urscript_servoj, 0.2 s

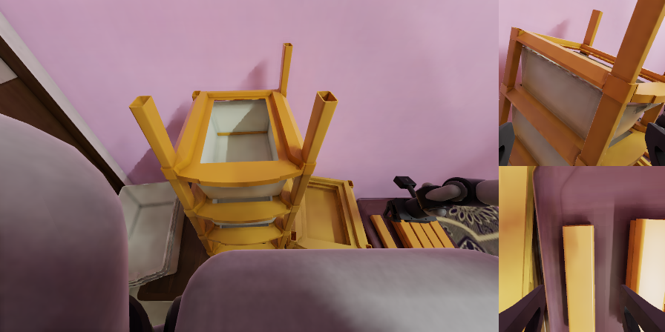R joints -56 74 -91 -86 93 22 4, 358 -435 156, 27 -2 -96, -7 -100 1, 52. L joints -71 124 -118 -114 101 -46 -82, 239 333 475, 73 -67 14, -67 -68 29, 90. Torso joints 418. Base. Camera 64 59 721, 69 1 -72, 0 -100 -1
servoj([-0.9697, 1.2992, -1.5834, -1.4956, 1.6220, 0.3765, 0.0762]) # right
rq_move(108) # right
servoj([-1.2320, 2.1564, -2.0678, -1.9828, 1.7646, -0.8070, -1.4346]) # left
rq_move(1) # left
set_torso([0.418])
set_base([0.000, 0.000, 0.0000])

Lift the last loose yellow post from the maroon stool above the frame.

servoj([-0.9357, 1.2741, -1.5818, -1.4689, 1.6188, 0.3587, 0.0762]) # right
rq_move(107) # right
